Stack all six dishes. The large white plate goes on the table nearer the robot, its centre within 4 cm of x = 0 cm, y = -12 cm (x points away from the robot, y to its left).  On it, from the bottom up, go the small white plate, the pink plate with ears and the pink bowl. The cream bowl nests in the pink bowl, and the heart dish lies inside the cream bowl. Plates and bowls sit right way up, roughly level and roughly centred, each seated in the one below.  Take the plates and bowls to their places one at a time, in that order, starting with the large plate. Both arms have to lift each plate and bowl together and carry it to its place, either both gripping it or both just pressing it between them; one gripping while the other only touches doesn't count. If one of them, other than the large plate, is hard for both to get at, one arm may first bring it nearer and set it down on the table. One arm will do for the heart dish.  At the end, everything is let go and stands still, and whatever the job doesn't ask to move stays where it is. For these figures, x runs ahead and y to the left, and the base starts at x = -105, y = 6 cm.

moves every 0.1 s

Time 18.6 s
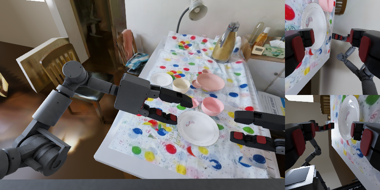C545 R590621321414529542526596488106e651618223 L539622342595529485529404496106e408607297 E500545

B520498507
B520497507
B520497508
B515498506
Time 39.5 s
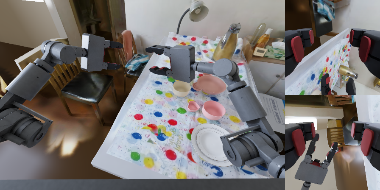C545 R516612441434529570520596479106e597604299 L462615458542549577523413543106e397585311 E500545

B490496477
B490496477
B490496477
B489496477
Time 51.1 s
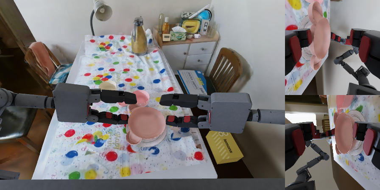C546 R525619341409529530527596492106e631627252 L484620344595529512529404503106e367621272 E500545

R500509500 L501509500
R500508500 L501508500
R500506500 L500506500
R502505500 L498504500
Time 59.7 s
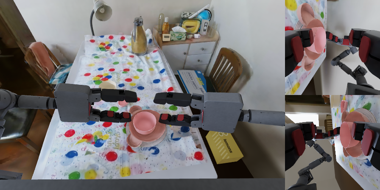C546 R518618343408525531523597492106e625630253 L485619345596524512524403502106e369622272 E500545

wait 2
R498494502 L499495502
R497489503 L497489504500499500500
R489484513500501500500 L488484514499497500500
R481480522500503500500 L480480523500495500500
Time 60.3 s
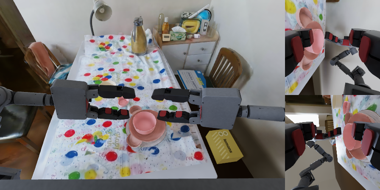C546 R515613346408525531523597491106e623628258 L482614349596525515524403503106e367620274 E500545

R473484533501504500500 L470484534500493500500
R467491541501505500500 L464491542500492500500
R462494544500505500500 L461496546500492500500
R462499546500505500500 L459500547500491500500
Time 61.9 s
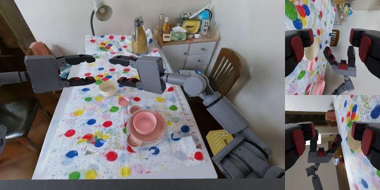C546 R464613408419524553521597487106e585608292 L426614414581525553520403514106e358597291 E500545

hold
hold
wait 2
R501508497 L503506497
R502516494 L505513494
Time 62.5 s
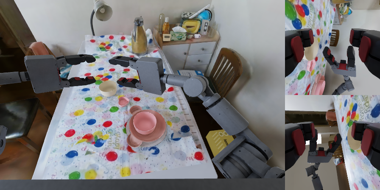C546 R463614407419524553520597487106e586609291 L427615413581524553521403513106e358598290 E500545

R500521496 L503520496
R498525499e508504497 L503524499
R495516500e508499502 L505515500
R493506501 L507506499
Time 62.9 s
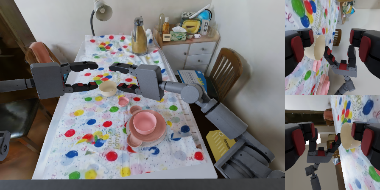C546 R462622406418524553520597487106e587610290 L428624412581525553521403514106e359601288 E500545

R493502501 L508502499
R494498502 L508498499
R494496501e505494506 L506498499
R496495500e508493506 L506497499
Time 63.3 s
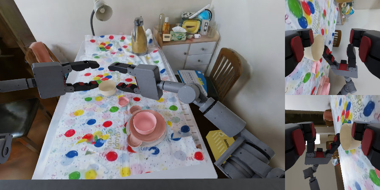C546 R461623408419525553522597488106e587608291 L430622413580525554522403511106e360603287 E500545

R498493500 L505495499
R499491500 L503494499
R499488499 L502489499
R499484499 L502483499
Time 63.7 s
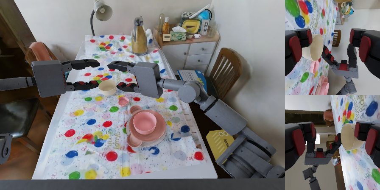C546 R460619408419525553522597488106e588607293 L431619413580525554522403512106e360603288 E500545

R499479499e508491508 L501479499
R499476499e509489509 L500476499
R499485500 L501485499
R499495500 L502496499
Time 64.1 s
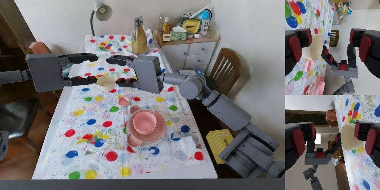C546 R460612408419525553522597488106e590604296 L430612413580525554522403511106e359601289 E500545

L502500499
hold
L501499499
L501499499
L502500498
L502500498
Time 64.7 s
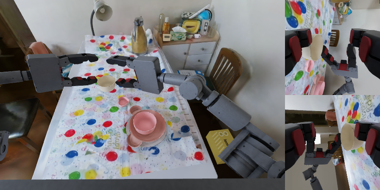C546 R460612408419525553522597488106e591604295 L430612413580525554522403512106e359601288 E500545

L502499499
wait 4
R504498494 L506498494499501498500
R509496488499499501500 L511496488499502499500
R519492477499497501500 L522493475498505499500
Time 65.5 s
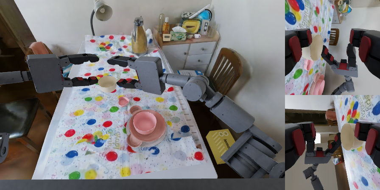C546 R463611404418525552522597488106e595606294 L434611409582525552522403511106e359602287 E500545

R527489467499495501500 L532490465498507499500
R532489461499494501500 L536488459498508499500
R534488459499494501500 L539488456498508499500
R535488458499494500500 L539488455498508499500
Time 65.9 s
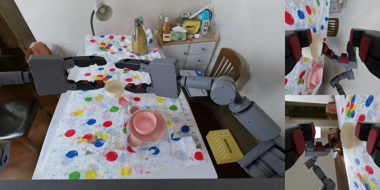C546 R477606387414525545523597490106e610611289 L449605392587525543524403508106e360607284 E500545

R535488458499493500500 L539488455498508499500
R535488458499493501500 L539488455498509499500
R535487457499494501500 L539488455498509499500
R535489456499494500500 L539490454498509499500e512509498
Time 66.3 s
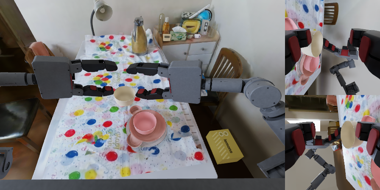C546 R492601369410525536524597492106e626612282 L465601373592525531524403506106e362610282 E500545

R535492456499493500500 L539492454499509499500e513510499
R536495456499493501500 L540495454499509499500
R536497456499493501500e524505475 L540498454498508500500
R531503461498494500500e517506476 L534504460498507500500
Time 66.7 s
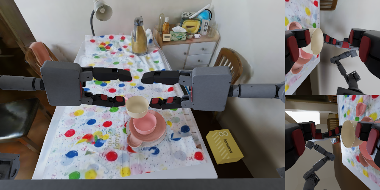C546 R507600351407525527525597494106e637613273 L482600354595525518525403503106e367614281 E500545

R526507467499495500500 L528508466499507499500
R515514480499497501500 L517516479499504499500
R507522490 L508521490
R502517495 L503517496
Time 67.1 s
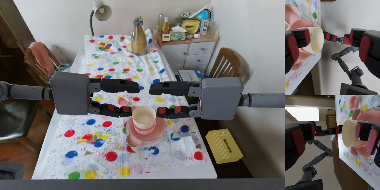C546 R513607343406525523525597495106e641616265 L488607346596525513525403502106e370619277 E500545

R500511498 L501511499
R500509499 L501510500
R499509499 L501510500
R499507499 L501508499
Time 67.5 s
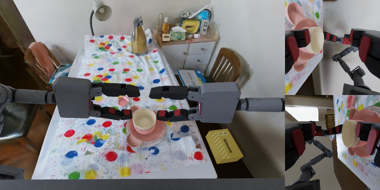C546 R513611343406525523525597495106e640617263 L488612346596525513525403502106e370620275 E500545

R500505500 L501505499
R501504500 L499504500
R502503499 L497503500
R504503499 L496502500
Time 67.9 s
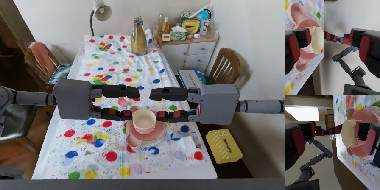C546 R514613343406525523524597494106e640618262 L488613346596525513525403503106e370621274 E500545

R505502499 L495503500
R507502499 L493502500
R509501500 L491501500
R506500500 L494500500
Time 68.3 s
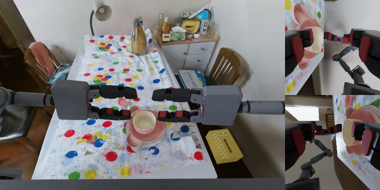C546 R516613342406524522523597494106e641618260 L485613345596524513524403503106e369621273 E500545

hold
hold
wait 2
R503499499 L498502505504502503500
R506497499 L495504510508504506500
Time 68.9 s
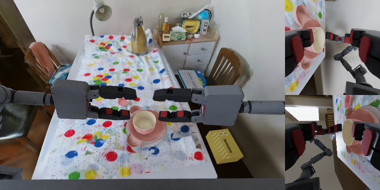C546 R517613342406524522523597494106e642618260 L484614346596526512526404499106e368619276 E500545

R512493497 L489509520516507512500
R517490496 L484512529522509516500
R521489496 L481516534526511519500
R522488495 L479515539529512521500
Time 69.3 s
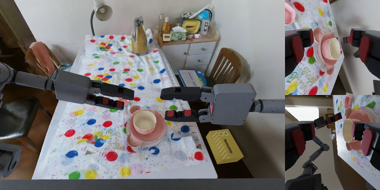C546 R525609340406524522523597493106e646616258 L478621359589545510546419463106e367606290 E500545

R523487495 L478516539530513521500
R523488494 L478515539530512521500
R523488495 L479517539530512521500
R523488495 L479517538529512521500
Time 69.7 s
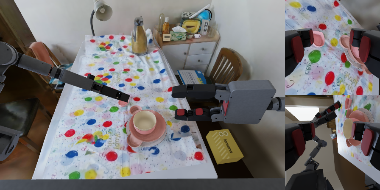C546 R535604338406524522524597494106e650613256 L468629375573565520554462425106e367594299 E500545

R521488495 L480515536527511520500
R519489495 L481515533525511518500
R514492497 L486510524518507512500
R508495498 L492507515511504508500
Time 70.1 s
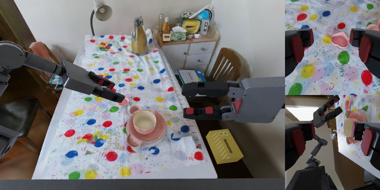C546 R542600336406524522524597494106e654610255 L462634387561572533548500412106e367592300 E500545

R504497499 L496504507505502504500
L499500502
hold
hold
L507511512
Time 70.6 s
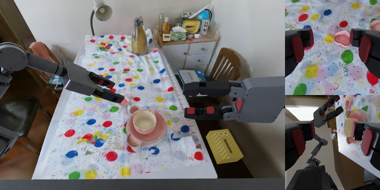C546 R542600336406524522524597494106e654610255 L461635389560572534547503412106e367592300 E500545

L514523524
L512523520
L508520511
L504512505500500500460
